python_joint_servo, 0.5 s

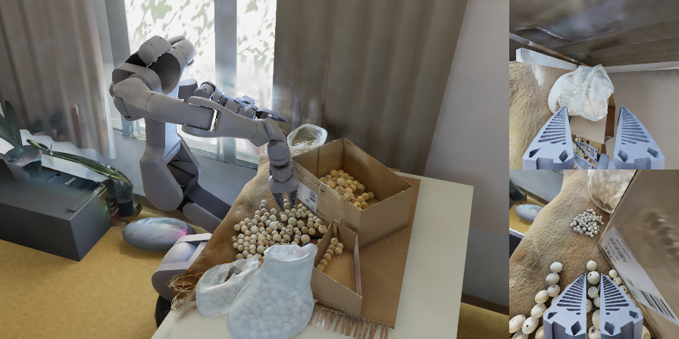R joints 21 -28 -127 -104 49 -28 32, 473 13 27, 5 29 -96, 92 35 15, 30. L joints 154 -17 -14 -164 -97 20 25, 359 268 174, 93 1 -37, 37 -2 93, 119. Camera 880 -1466 1232, -28 78 -56, 94 34 0
right.servo_j([0.366, -0.485, -2.220, -1.817, 0.851, -0.484, 0.563])
right.gripper.move(0.030)
left.servo_j([2.685, -0.293, -0.244, -2.854, -1.693, 0.346, 0.434])
left.gripper.move(0.119)

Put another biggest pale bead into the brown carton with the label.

right.servo_j([0.366, -0.484, -2.220, -1.817, 0.851, -0.483, 0.563])
right.gripper.move(0.021)
